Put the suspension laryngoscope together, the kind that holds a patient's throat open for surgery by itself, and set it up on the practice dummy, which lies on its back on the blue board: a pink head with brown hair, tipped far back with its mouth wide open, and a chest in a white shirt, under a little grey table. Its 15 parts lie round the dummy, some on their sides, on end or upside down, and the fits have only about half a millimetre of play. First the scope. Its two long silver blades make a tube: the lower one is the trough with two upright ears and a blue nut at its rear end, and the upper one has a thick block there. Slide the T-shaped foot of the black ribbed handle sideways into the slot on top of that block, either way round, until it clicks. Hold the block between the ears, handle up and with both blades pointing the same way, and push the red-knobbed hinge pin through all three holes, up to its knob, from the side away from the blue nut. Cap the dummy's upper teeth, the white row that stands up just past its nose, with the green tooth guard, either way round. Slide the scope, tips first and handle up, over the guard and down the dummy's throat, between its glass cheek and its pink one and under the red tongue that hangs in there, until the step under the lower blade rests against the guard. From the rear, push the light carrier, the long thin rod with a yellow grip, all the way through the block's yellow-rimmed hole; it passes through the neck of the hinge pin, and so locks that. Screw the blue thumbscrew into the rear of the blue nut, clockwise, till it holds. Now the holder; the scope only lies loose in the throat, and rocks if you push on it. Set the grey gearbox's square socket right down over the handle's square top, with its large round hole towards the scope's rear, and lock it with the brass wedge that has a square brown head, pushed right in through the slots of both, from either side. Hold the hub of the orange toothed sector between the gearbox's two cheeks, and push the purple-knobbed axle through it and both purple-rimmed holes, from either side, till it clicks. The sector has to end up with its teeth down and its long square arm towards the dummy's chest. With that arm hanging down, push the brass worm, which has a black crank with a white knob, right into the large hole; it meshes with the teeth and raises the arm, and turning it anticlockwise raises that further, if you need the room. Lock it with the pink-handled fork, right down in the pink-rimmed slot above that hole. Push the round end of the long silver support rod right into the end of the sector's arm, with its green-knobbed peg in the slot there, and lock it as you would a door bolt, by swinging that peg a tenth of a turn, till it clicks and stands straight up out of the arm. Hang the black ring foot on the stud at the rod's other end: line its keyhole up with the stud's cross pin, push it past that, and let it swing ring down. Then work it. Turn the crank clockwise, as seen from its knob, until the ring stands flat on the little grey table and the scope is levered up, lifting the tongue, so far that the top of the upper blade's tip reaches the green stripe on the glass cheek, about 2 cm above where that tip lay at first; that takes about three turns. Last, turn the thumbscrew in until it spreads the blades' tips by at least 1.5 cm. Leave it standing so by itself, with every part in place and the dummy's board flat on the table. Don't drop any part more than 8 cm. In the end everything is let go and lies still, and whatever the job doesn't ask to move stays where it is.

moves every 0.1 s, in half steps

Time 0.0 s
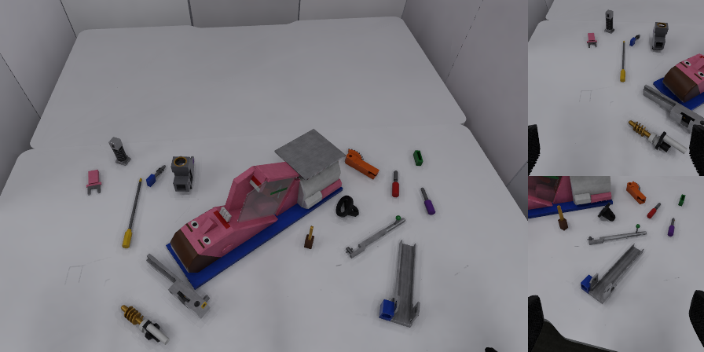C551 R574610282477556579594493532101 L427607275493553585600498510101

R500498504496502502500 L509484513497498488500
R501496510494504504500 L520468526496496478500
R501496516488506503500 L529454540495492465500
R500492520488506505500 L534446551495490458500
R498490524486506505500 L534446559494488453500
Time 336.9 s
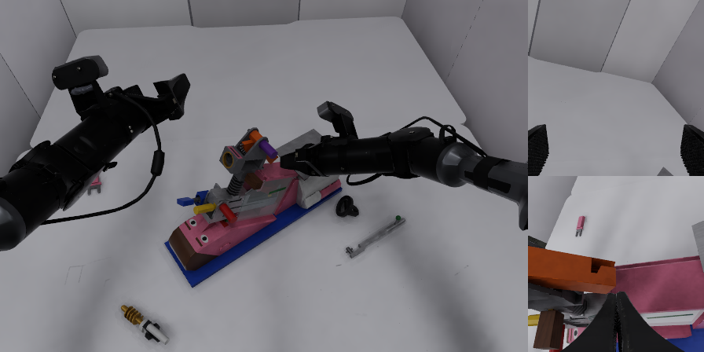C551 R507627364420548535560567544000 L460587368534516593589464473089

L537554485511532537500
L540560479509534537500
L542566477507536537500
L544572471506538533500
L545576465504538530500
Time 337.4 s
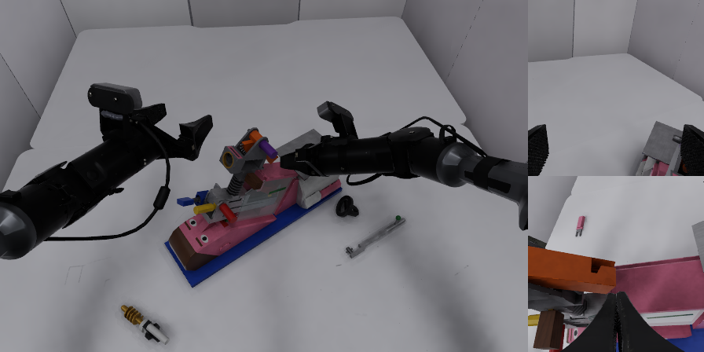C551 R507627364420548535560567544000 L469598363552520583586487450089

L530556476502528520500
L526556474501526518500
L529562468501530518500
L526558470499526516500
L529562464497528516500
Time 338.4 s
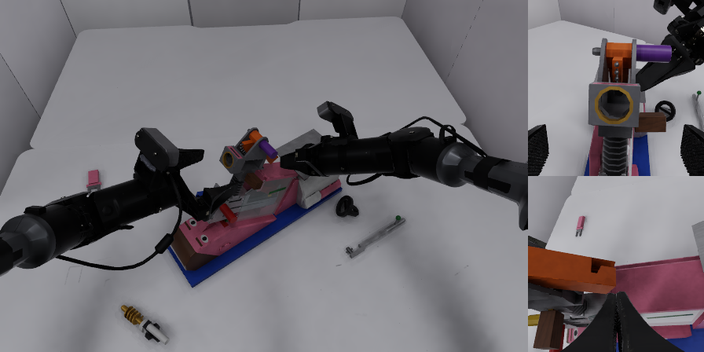C551 R507627364420548535560567544000 L480616351572531562565500424089

L522532502498508504500
L522526502498508502500
L520520506498506500500
L517514507500506500500
L517512507
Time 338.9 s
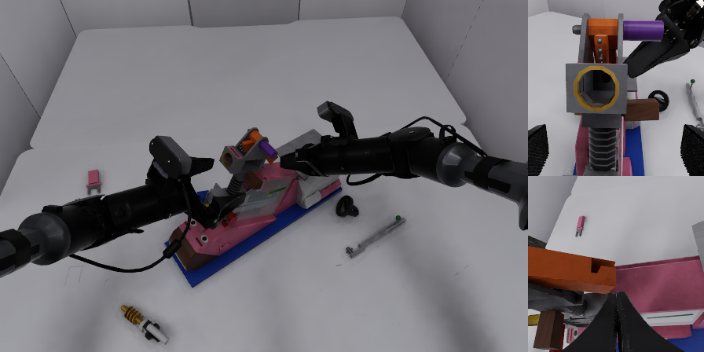C551 R507627364420548535560567544000 L484622350574534558561500421089

L517510507500506500500
L517510507
L512506507
L508506505
L504502504
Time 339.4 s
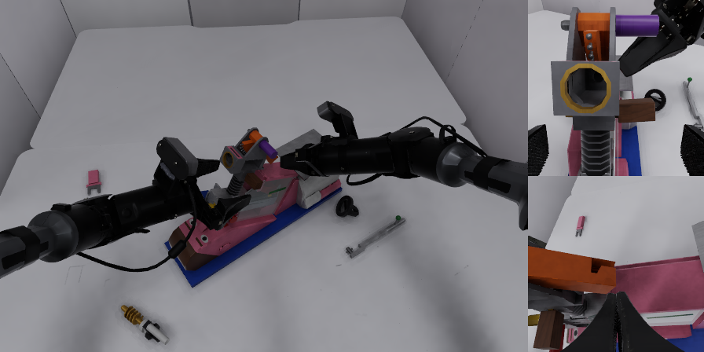C551 R507627364420548535560567544000 L486623350575534556560500420089

L504502504
L504502506
L504502506
L504500504
hold
hold
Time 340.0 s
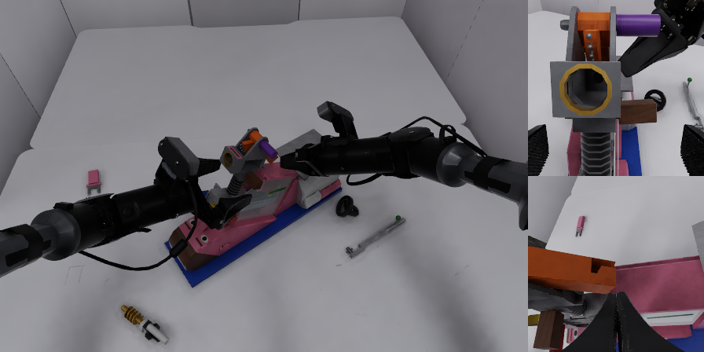C551 R507627364420548535560567544000 L486623351576534556560500420089

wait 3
L506502504
L513506509
L511504509
L509506509
L507508509
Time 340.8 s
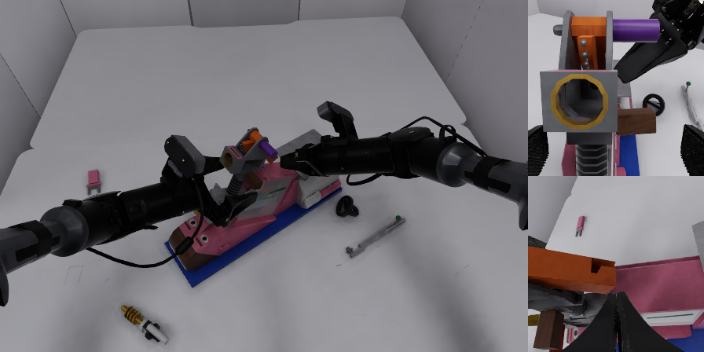C551 R507627364420548535560567544000 L489623352577533555559500419089

L507508511
L507510511
L507510513
L507510513500500502500
L503508508
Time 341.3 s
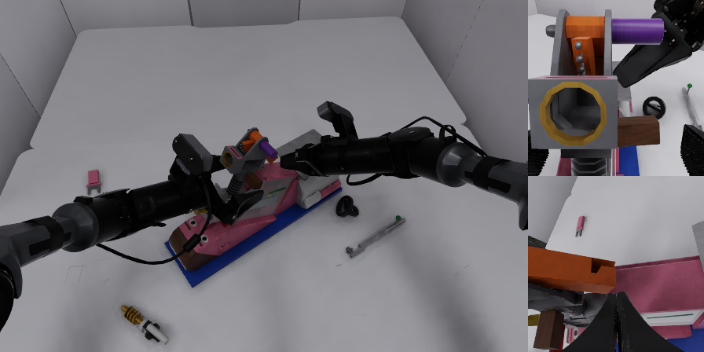C551 R507627364420548535560567544000 L491624354577532555558500419089

L500506506
L498504502
hold
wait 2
L498504500500498502481
L498504500500498502481
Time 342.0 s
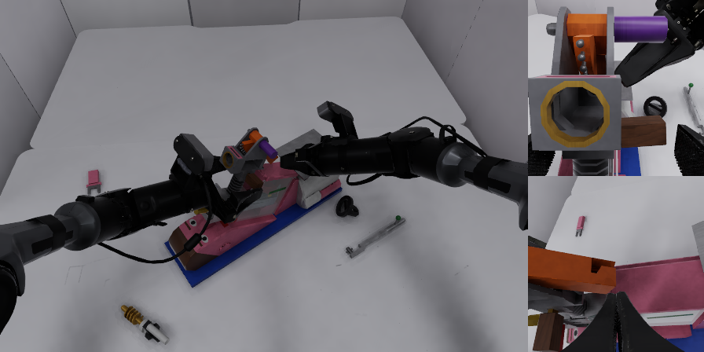C551 R507627364420548535560567544000 L491625354577533555558500419077

L498504500500498502470
L498504500498498500476
L498504500498500500477
L498504500498500500477
L498502500498500500477
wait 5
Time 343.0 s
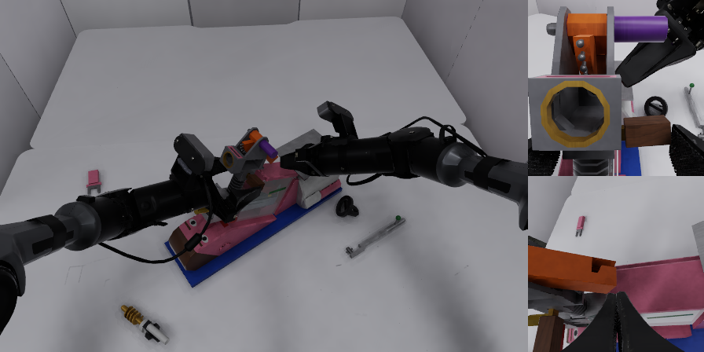C551 R507627364420548535560567544000 L491625354577533555559500419074

L498502500500500502514
L500502498500500502513
L500502498500500500510
hold
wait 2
L498498498502498500500
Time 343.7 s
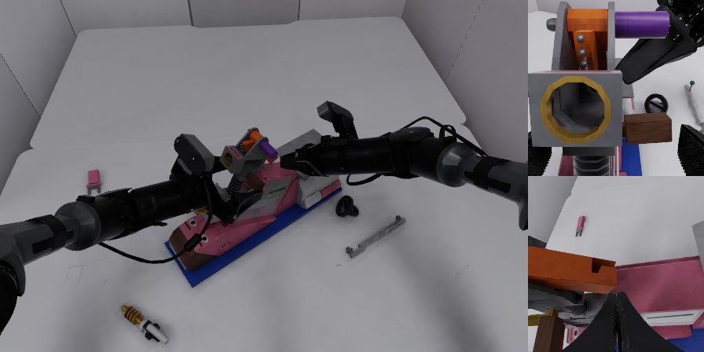C551 R507627364420548535560567544000 L491626354576534555559500419085

L494496496502496500500
L496496498
L498492500
L498490502
L500490500
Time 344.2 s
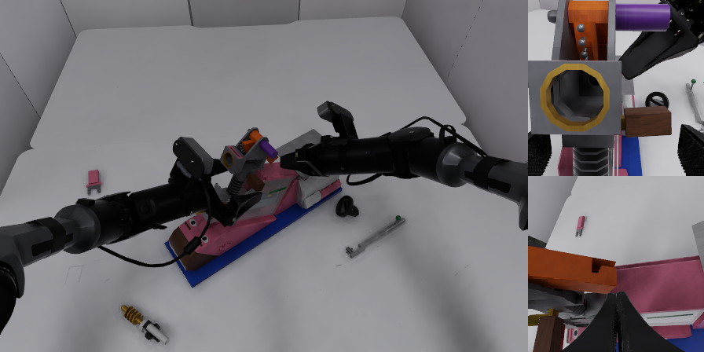C551 R507627364420548535560567544000 L490626354576534556560500420085

L500490500
L500494500
hold
hold
hold
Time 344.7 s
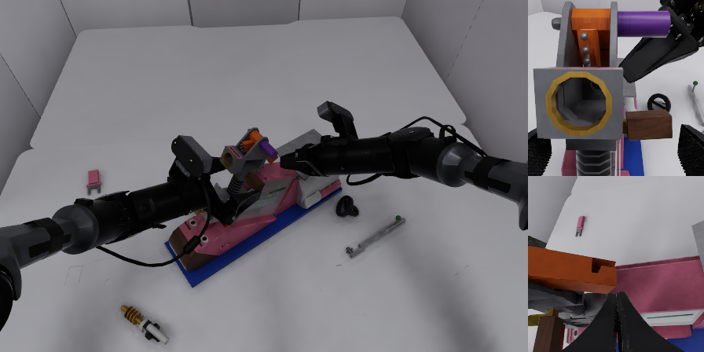C551 R507627364420548535560567544000 L490625354575533557560501420085

hold
L502500500500500500465
L500500500500500500465
L500500500500500500479
L500500500500500500489
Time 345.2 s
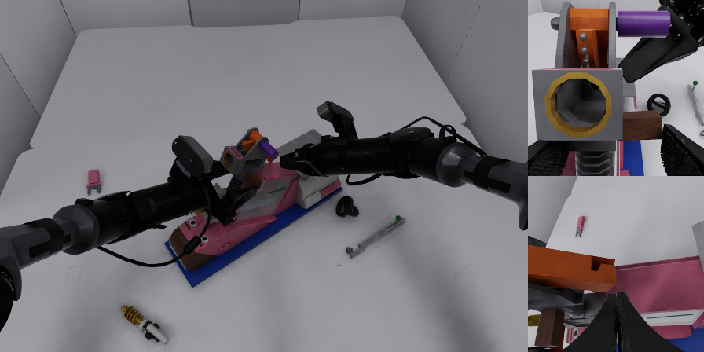C551 R507627364420548535560567544000 L490625354575533557560501420062

L500500500500500500489
L500500500500500500489
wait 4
L500500500500500500519
L500500500500500500519
L500500500500500500512
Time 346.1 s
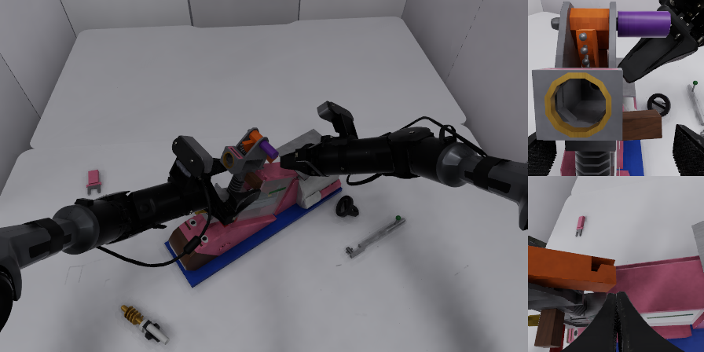C551 R507627364420548535560567544000 L490625354575534557560501420079

hold
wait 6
R515498491498498496500 L477488484
R529498482496496494500 L454478466
R529500482496496494500 L456480469
R514508473495490490500 L445480484504494502500
